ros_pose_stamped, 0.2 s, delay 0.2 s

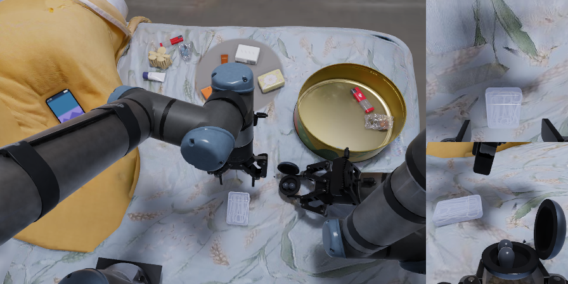R 311 -143 44, 11 81 -58, 99 -14 0, 52. L 294 4 99, -31 -7 -95, 1 -100 7, 76. Camera 76 -7 802, 41 11 -90, 12 -99 -6
right_pose: {position: {x: 0.3112, y: -0.1429, z: 0.0436}, orientation: {x: -0.670, y: -0.583, z: -0.346, w: 0.302}}
right_gripper: {position: 0.0519}
left_pose: {position: {x: 0.2935, y: 0.0039, z: 0.0989}, orientation: {x: 0.987, y: -0.002, z: -0.157, w: 0.035}}
left_gripper: {position: 0.0757}

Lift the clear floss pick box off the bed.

right_pose: {position: {x: 0.3080, y: -0.1521, z: 0.0597}, orientation: {x: -0.670, y: -0.583, z: -0.346, w: 0.303}}
right_gripper: {position: 0.0875}
left_pose: {position: {x: 0.2898, y: 0.0011, z: 0.0661}, orientation: {x: 0.988, y: -0.002, z: -0.152, w: 0.038}}
left_gripper: {position: 0.0753}
